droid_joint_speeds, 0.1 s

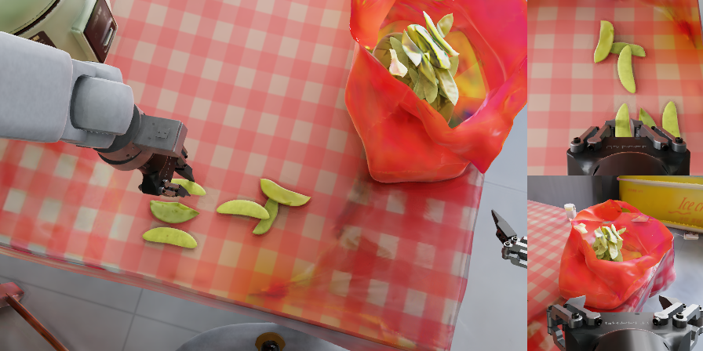R joints -121 73 71 136 21 -33 -38, 300 -338 177, 79 22 -58, 26 -96 -1, 102. L joints 136 65 -47 -105 -62 3 19, 357 129 34, -8 -29 -95, -97 25 0, 22. Camera 96 14 1021, 27 0 -96, 0 -100 0

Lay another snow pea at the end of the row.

[0.00, 0.00, 0.00, 0.00, 0.00, 0.00, 0.00, 0.00, 0.04, -0.06, -0.02, 0.00, 0.14, -0.01, 0.01, 0.80]
